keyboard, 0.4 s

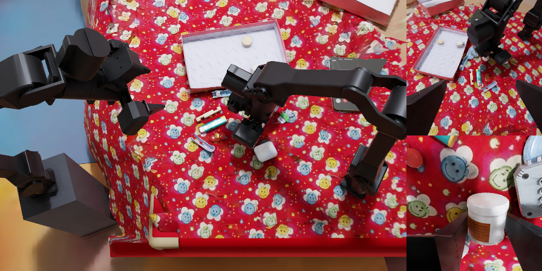R 130 906 376, 0 100 2, 55 -2 84, 37. L -116 649 348, 70 66 28, 38 -2 -93, 86. Camera 934, -2 94 35, 100 2 0

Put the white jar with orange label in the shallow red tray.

R> r9 s1 x37
